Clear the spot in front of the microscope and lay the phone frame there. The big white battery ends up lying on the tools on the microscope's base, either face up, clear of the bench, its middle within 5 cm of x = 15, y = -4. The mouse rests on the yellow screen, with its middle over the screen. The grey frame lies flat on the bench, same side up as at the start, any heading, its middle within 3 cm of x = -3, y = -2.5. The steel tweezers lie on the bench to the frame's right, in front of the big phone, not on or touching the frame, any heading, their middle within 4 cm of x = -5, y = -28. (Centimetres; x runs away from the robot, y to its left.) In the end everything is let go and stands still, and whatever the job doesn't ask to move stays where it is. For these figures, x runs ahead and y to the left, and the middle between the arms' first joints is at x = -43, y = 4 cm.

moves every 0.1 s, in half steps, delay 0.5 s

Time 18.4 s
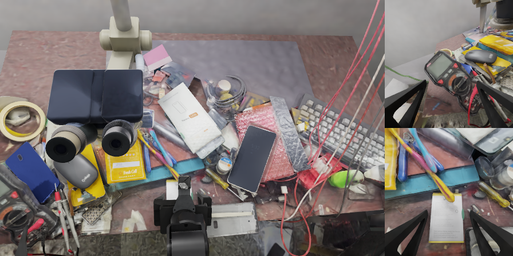C566 R506655274497578562600500505084e558625188 L417628256491533594595533497099e406622135

R494504500
R492502499
R494502500
R494502500
hold
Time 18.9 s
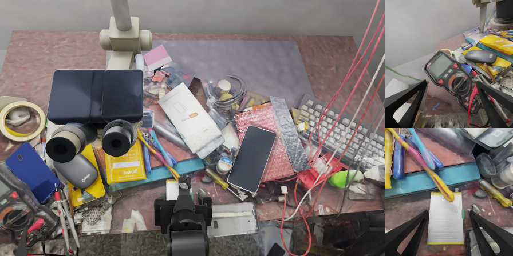C566 R506656273498579561600499505084e558625188 L417628256491533594595533497099e406622135

hold
R498500500500500500495
R498500500500500500495
R500500500500500500490
R504500500500500500490
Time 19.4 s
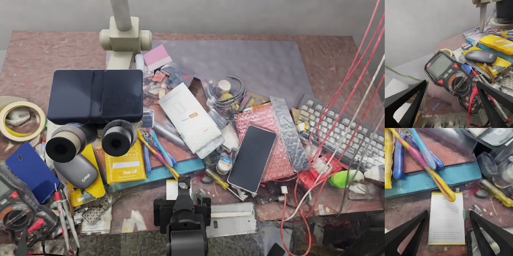C566 R506656273497579561600500505084e557625188 L417628256491533594595533497099e406622135

R504500500500500500490
R504500500500500498490
R504500500500500498490
R504500500500500500490
R504500500500500500495
